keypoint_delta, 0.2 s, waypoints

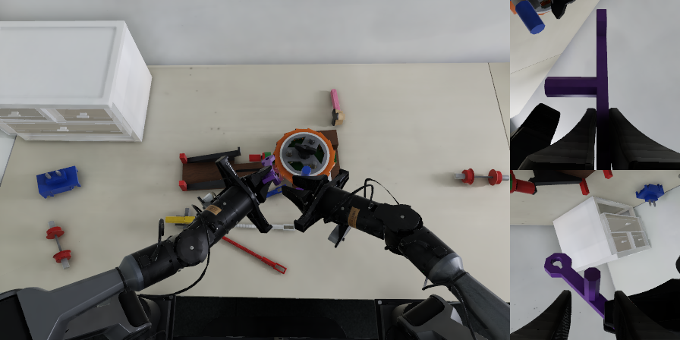R 46 723 252, -78 39 49, -61 -32 -72, 28. L -6 701 272, 62 31 72, -50 -56 67, 8. Camera 989, -4 93 37, 100 4 0

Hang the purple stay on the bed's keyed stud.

R485504510504501506498499500 L500500500504505495496496505
